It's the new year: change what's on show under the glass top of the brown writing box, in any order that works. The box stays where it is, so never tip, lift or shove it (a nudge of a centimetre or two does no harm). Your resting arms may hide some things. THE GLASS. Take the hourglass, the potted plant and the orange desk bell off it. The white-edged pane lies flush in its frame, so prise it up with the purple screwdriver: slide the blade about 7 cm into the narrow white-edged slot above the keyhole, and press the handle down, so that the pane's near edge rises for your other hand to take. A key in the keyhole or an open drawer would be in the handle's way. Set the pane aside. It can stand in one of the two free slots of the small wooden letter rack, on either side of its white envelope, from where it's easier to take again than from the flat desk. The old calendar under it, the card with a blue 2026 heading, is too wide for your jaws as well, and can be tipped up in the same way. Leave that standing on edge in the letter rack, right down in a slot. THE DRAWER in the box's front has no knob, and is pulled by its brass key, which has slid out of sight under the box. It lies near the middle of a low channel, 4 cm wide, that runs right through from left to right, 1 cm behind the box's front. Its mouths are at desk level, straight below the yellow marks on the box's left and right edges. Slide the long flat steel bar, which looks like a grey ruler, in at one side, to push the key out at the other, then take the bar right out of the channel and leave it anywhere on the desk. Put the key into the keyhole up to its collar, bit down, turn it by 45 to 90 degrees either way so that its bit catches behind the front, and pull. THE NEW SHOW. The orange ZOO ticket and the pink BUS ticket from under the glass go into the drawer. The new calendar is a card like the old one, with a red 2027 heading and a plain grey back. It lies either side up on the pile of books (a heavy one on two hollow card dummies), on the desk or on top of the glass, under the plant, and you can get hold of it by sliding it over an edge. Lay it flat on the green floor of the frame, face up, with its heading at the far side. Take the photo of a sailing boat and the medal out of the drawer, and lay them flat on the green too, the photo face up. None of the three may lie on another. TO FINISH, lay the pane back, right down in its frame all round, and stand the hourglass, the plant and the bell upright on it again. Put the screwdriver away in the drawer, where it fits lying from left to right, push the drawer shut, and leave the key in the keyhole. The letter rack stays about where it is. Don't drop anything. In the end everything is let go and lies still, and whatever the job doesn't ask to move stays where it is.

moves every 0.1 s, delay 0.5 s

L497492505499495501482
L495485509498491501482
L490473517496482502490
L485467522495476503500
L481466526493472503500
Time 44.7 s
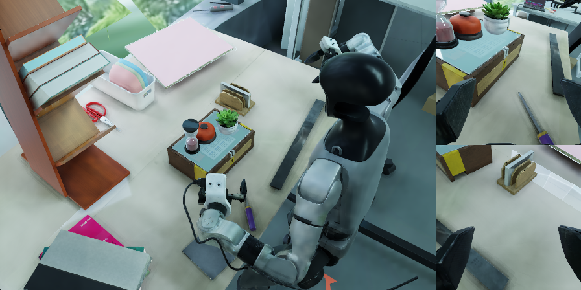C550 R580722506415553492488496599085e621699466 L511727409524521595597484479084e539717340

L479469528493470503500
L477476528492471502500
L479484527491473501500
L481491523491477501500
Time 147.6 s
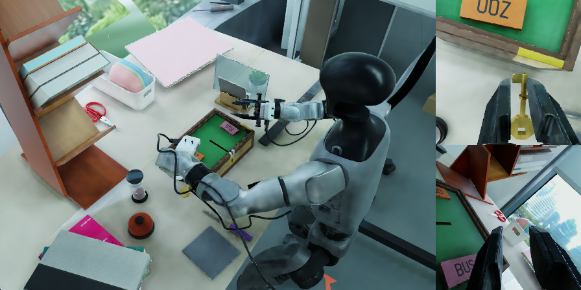C550 R514720462401490495505423564026e603714464 L485737420526585547593491465014e508692369

R489495484533493493500e484490506 L502464540520482479490
R489496485533494493500e483491504 L502463539519482480490
R489494486533496494500 L502467535517485481490
R489492487533497494500 L502469530516488483490
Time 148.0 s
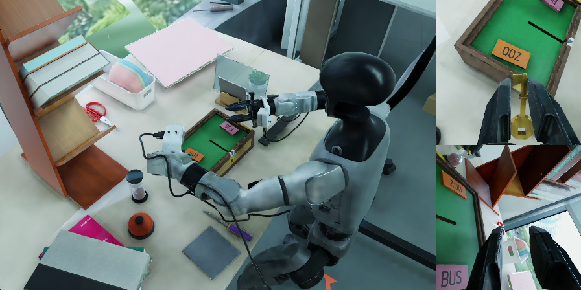C550 R510718457403503477490405530026e598709468 L484725429529564571595476483014e508691371

R490494486533499494500 L502476523513491486490
R490494487533501494500 L500479517511493489490
R490494488533502494500 L501485510507496493490
R489494489534504495500 L501490505504499496490
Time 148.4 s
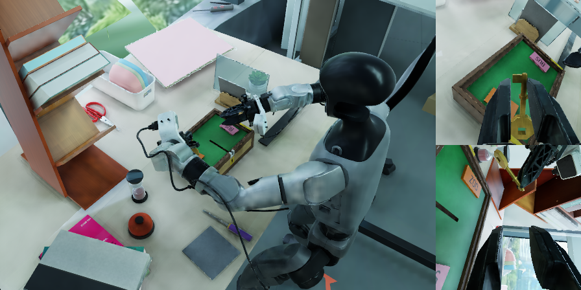C550 R506716452407523472479403491026e592705470 L484714442524541588590457496014e508693374

R490494492531505496500 L501493502
R491494493528505497500 L502495501
R493494497522505498500 L503494502
R493494498518505499500 L503493502
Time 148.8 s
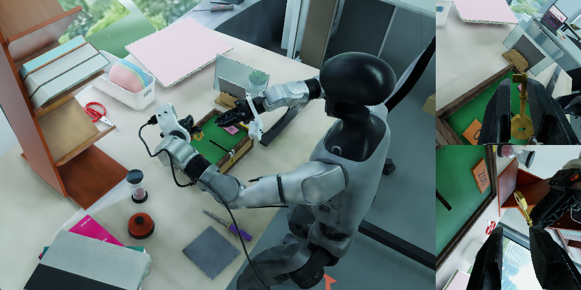C550 R503713447410539481472414458026e585701471 L484709448520529594584446499014e508694377

R495494502511504501500 L502494502
R496493502505502502500 L502496501
R497493503502502503500
R496492502501501503500
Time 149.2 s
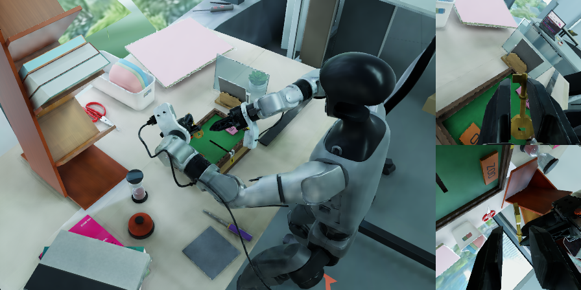C550 R500711442413550501465439429026e574697468 L484708449519528594583444500014e508694377

R496492502501501503500
R496492501
R497493501
R498494500
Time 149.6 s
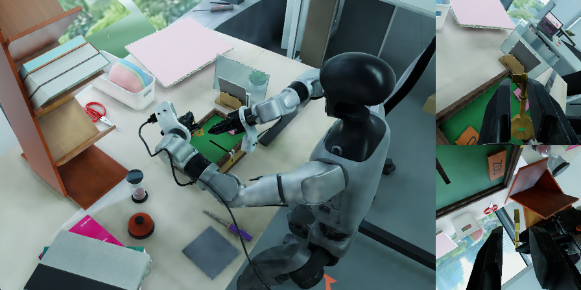C550 R500711441414551507462446425026e570695466 L484707449520526594583444498014e508694377

R499496500
R499497500
hold
hold
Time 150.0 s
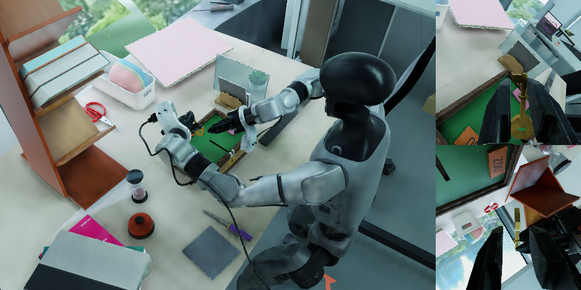C550 R499711442414550508462447424026e570695466 L484707449520526594583444498014e508694377

hold
hold
R494503501
R489506502
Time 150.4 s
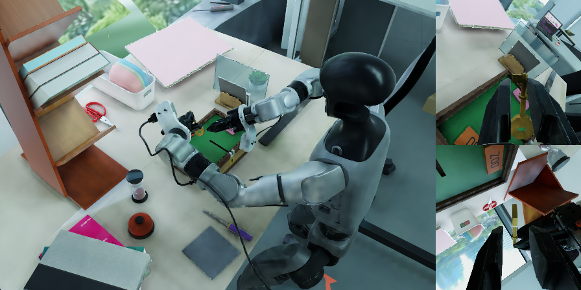C550 R499710442413549508463446424026e570695466 L484707449520526594583444498014e508694377

R485508502
R484510503501498499500
R484511503
R485511503
R492509500
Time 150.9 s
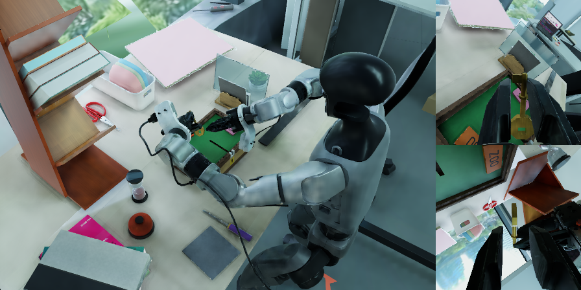C550 R498710442413549508462446425026e569695466 L484707449520526594583444498014e508694377

R497506500
R500503499
R501503499
R501503498
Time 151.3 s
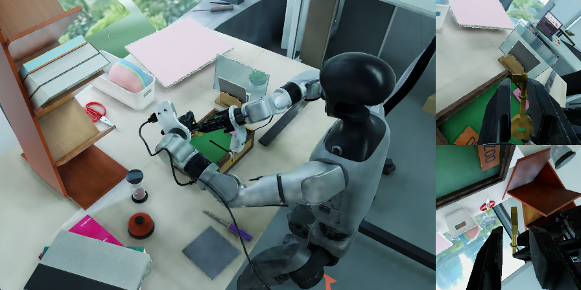C550 R492712443413548508464446424026e567695464 L484707449520526594583444498014e508694377

R501503498
R501502499
hold
hold
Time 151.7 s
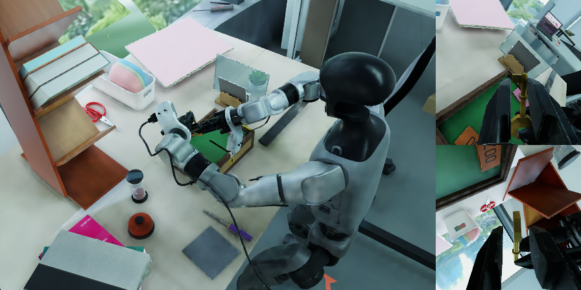C550 R491713444413548508463446424026e566695463 L484707449520526594583444498014e508694377

hold
R500500500500500500474
R500500500500500500474
R500500500500500500487
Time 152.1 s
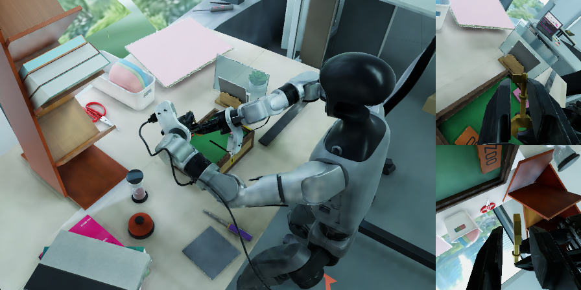C550 R491714443413549507463446424026e566695463 L484707449520526594583444498014e508694377

R500500501500500500495
R500500501500500500495
R500500501500500500495
hold
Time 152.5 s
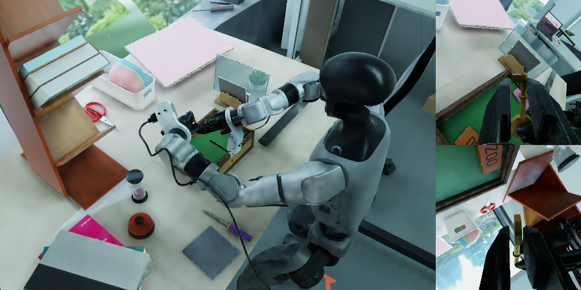C550 R491713443413549507464446424006e566695463 L484707449520526594583444498015e508694377

hold
hold
hold
L500500500500500500519
L500500500500500500519
L500500500500500500515
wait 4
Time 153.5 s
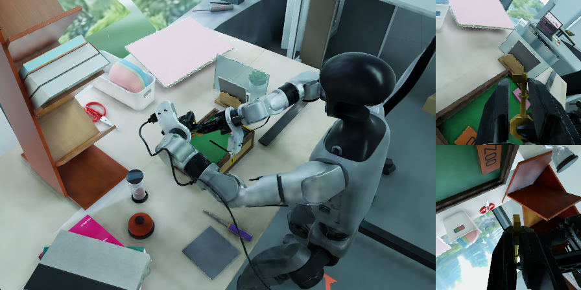C550 R491713443413549507464447424006e566695463 L484707449520526594583444498024e508694377

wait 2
L498497491
L496495482
L500497473500500502500
L504501470500500503500
R509504498501499496495 L518513469500497511500
R518508496502498491495 L531523472500495517500
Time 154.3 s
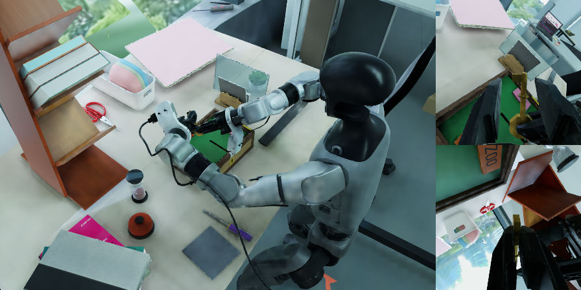C550 R491713443413549507464447424006e566695464 L484707449520526594583444498032e508694376

R533513490500494484495 L543525473501495524500
R543517485498491480495 L544517474503496527500
R555519477494488476495 L540516474503497527500
R562522468490485473495 L535517475502497526500
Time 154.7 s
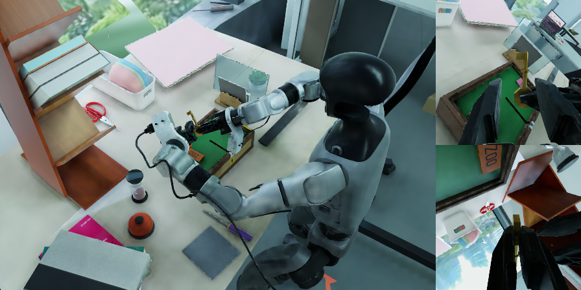C550 R491714443413549507463447424006e567695464 L483709438516529594585447502032e510696366

R561525466489487471495 L526519479501497524500
R558527466490488470495 L521522482501497522500
R548533473497495469495 L515523487501498517500
R541536480503500469495 L512526489499498513500
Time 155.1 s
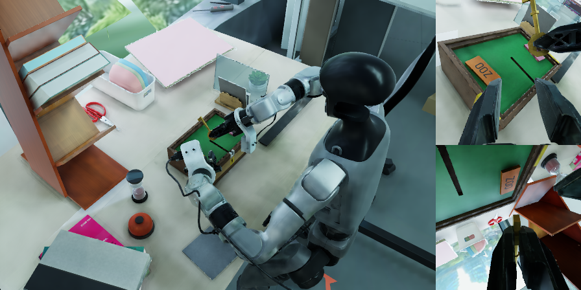C550 R501717441423564502459453422006e570694467 L497724426504536593593465509032e522704346

R530539489510506469495 L509524492499499509500
R522537499514511471495 L506524493498499506500
R512532505514511477495e476493480 L504516495498499503500
R506528510513510482495e480489483 L504510496
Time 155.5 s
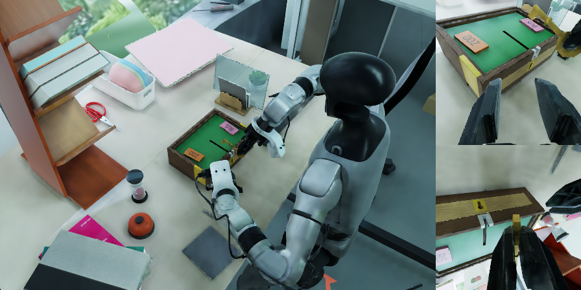C550 R521727430453587484454460421006e571695467 L508733417491534594599490513032e535707335

R499520514509507489495 L504506497
R495516512504504493495 L504505497
R496508510501501497495 L504505497
R499504504e498493500 L504505498
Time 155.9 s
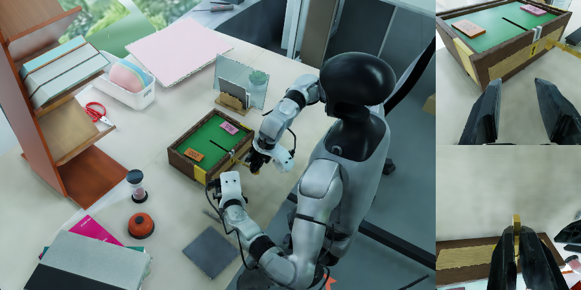C550 R528737425479598495441483421006e565696462 L509739416487533593599499515032e540710334

R502502501e498493500 L502503499
R502502501 L502502499
R503503501
R502502501
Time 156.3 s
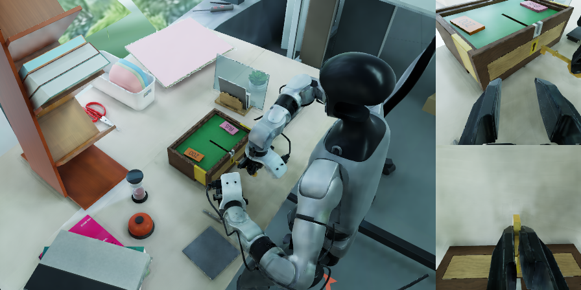C550 R527742429491599506433498426006e560694458 L510740415486534593599499515032e540710334

R502502501
hold
hold
hold
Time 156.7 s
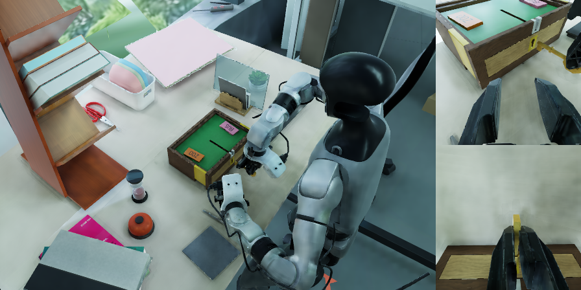C550 R526743429491599505434498425006e560692458 L510741415486535593599499515032e541710334

hold
R497500502
R495501504
R494501504
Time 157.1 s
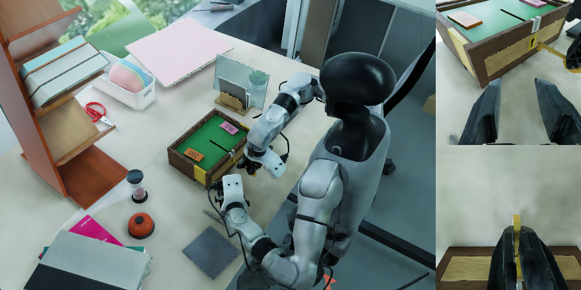C550 R527743429492600506434499425006e560692458 L510741415486535593599499515032e541710334

R496501502e496491498
R498500501e497491498
hold
hold
hold
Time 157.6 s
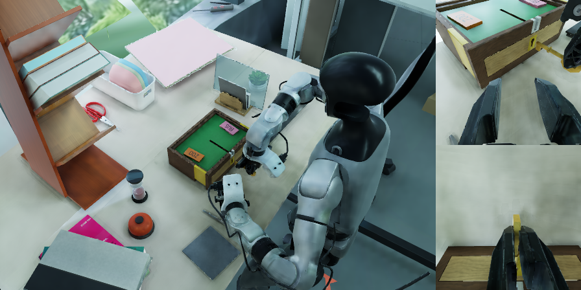C550 R526744430492600505434499425006e560692458 L510741415486535593599499515032e541710334

hold
R498500502501500501495
R495500504502500501495
R495500504
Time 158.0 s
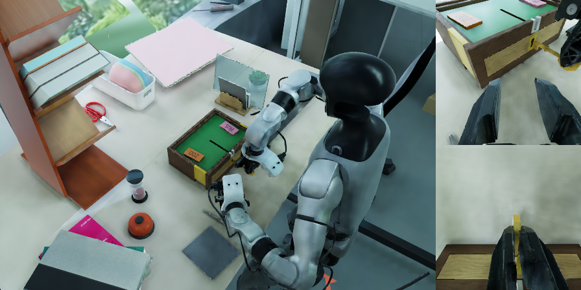C550 R525744430492600505434499425006e559690458 L510741415486535593599499515032e541710334

R494500504
R493500505e497490498
R493500504e497489498
R494500504
R494500504
R494500504
R494499504
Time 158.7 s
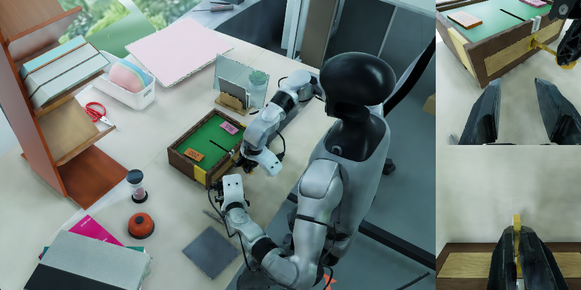C550 R524744431492599507434499425006e559689458 L510741415486535593599499515032e541710334

R493499505
R494499504
R496499503
R498499501
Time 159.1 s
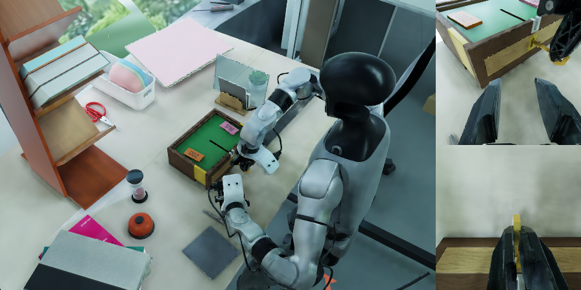C550 R522744433491599507434499425006e558687457 L510741415486535593599499515032e541710334

R498499500
R498499500
hold
hold
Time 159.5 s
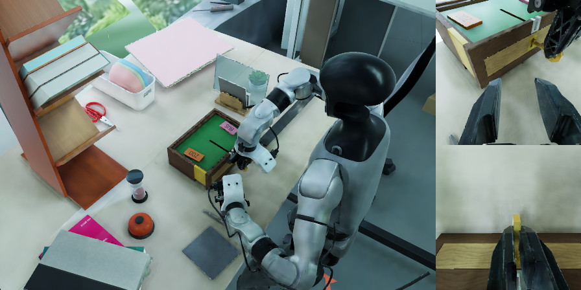C550 R520744435491599507434500425006e558687457 L510741415486535593599499515032e541710334

hold
R499499499495500505495 L498491502497505500500
R499499499489500509495 L496482503493509500500
R499499499485500513495 L492472503489513499500
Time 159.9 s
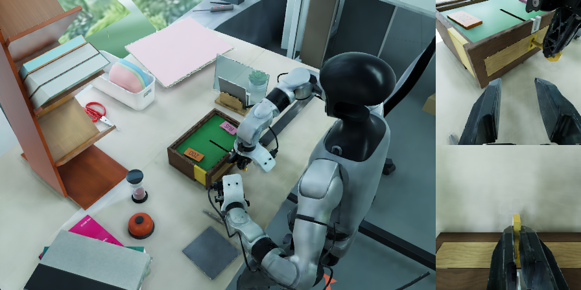C550 R520744435491599507434500425006e558687457 L510741415486535593599499515032e541710334

R499499497484499514495 L492467501488515498500
R498499498484499515495 L490464495488516498500
R498499498484499515495 L489463490488516498500
R498499498485499515495 L487464482489515499500
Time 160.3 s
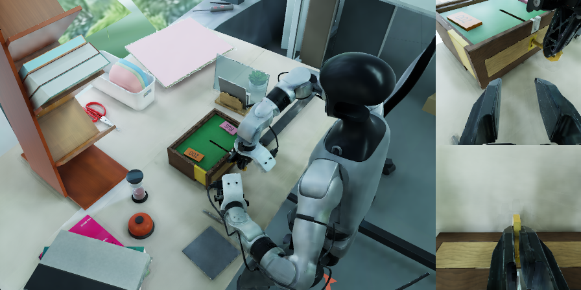C550 R520744435487599501434493425006e560687459 L510739415490538592599502510032e538707334

R498498498485500514495 L488464477490515500500
R499498499490500510495 L491474483495509500500
R499498499489499510495 L493476483497508501500
R499498498487499512495 L496477481497509501500
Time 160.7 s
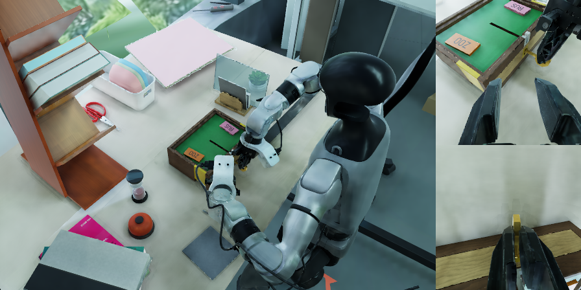C550 R520745435473595484436470429006e567689465 L508729414507550586600502491032e529697335

R499498499484499514495 L494478479496509503500
R499498498484499514495 L495481482497507504500
R498497498484499514495 L495487490499504504500
R498497499484500514495e518517501 L494490496500501504500
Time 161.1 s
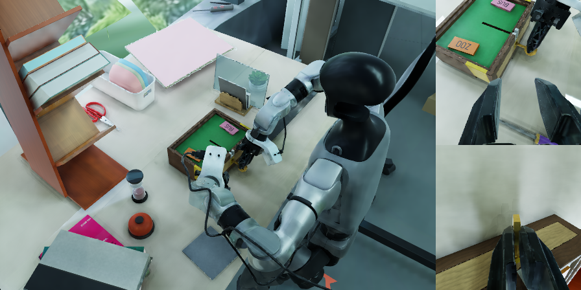C550 R520745435459585468443449436006e575692470 L506719407523560577596498472032e525686337

R499497498485500513495e515516500 L494492500
R499497499487500513495 L495494500
R499498499492499508495 L495495500
R499498499496499504495 L495495500
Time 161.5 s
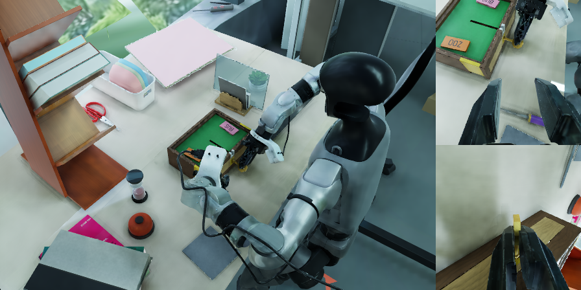C550 R520746435448572454451431447006e580695472 L506715401530563571593497464032e526683336

R506499494 L496496500
R512499489 L498497500
R519499483 L499498500
R523499480
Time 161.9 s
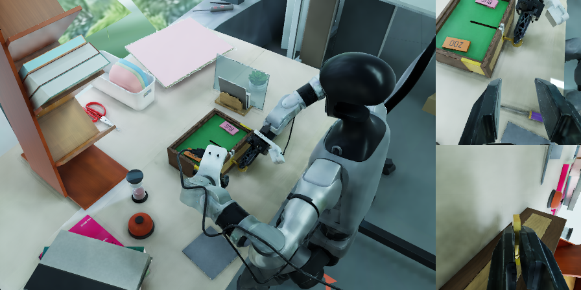C550 R520746434438554443463416461006e585699472 L506714400530564571593499462032e526683336

R524500480
R524500479
R524500479
R523499480
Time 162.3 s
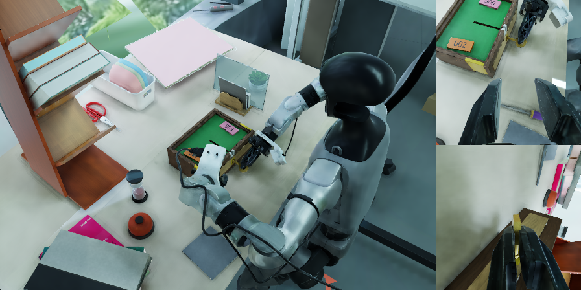C550 R521746433437552443464415462006e587700472 L505713400528564571593500463032e526682336

R517499484
R516499486
R515500486
R516499486
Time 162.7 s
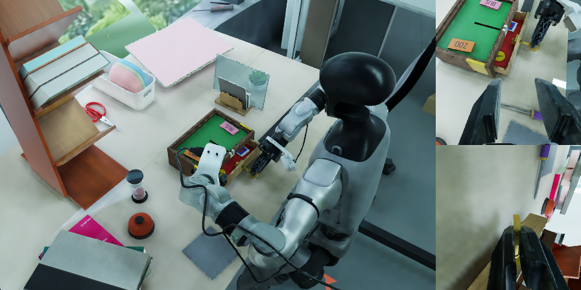C550 R528746427436553443464415462006e592701472 L505713400528564571593500463032e526682336

R514499487
R512499489e509506497
R510499490e508506497
R510499490
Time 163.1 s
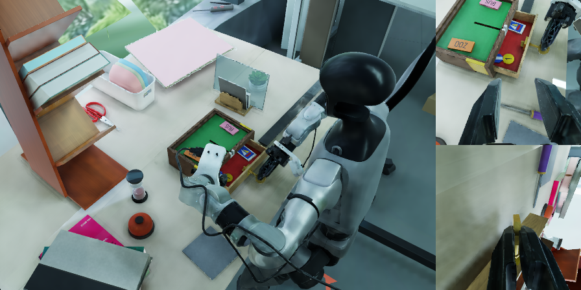C550 R533746424436553444464415461006e595703472 L505713400528564571593500463032e526682336

R511499490
R512499489
R511499490
R509499491
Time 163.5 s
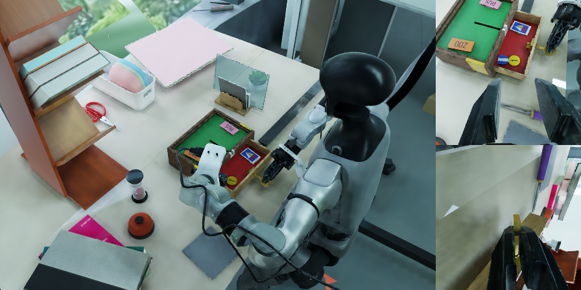C550 R536746421436553444464415462006e597704471 L505713400528564571593500463032e526682336

R507499493
R507499493
R507499493
R507499493
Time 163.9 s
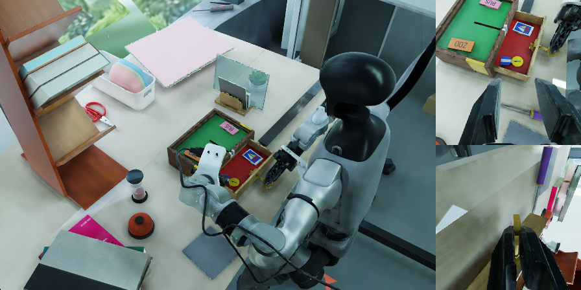C550 R538746420436553444464415461006e598705471 L505713400528564571593500463032e526682336

R505499495
R503499496
R502500497
R501499497
